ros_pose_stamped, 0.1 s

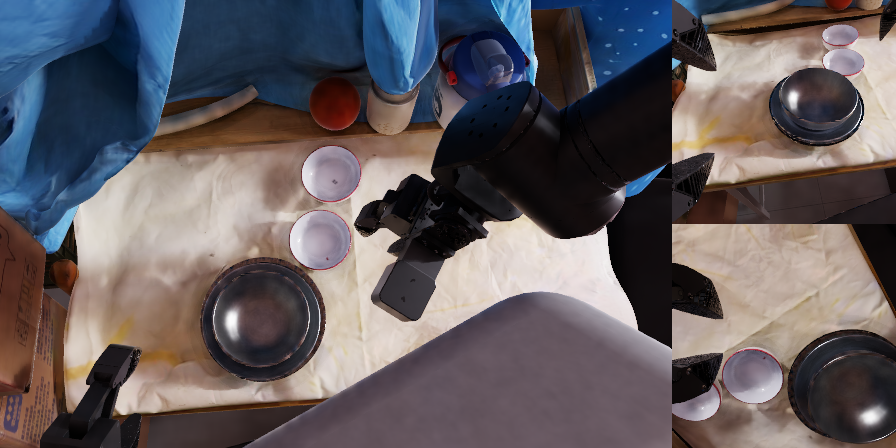R 363 -89 85, 16 26 -95, 66 69 30, 35. L 256 228 148, 54 -22 -81, -75 30 -59, 80. Camera 150 26 889, 29 -8 -95, -25 -97 0
right_pose: {position: {x: 0.3628, y: -0.0888, z: 0.0848}, orientation: {x: 0.364, y: 0.918, z: 0.153, w: 0.025}}
right_gripper: {position: 0.0348}
left_pose: {position: {x: 0.2556, y: 0.2279, z: 0.1478}, orientation: {x: -0.533, y: 0.788, z: -0.257, w: 0.171}}
left_gripper: {position: 0.0802}

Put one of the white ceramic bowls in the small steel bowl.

right_pose: {position: {x: 0.3679, y: -0.0777, z: 0.0769}, orientation: {x: 0.327, y: 0.936, z: 0.131, w: 0.031}}
right_gripper: {position: 0.0297}
left_pose: {position: {x: 0.2545, y: 0.2280, z: 0.1472}, orientation: {x: -0.532, y: 0.789, z: -0.256, w: 0.170}}
left_gripper: {position: 0.0796}
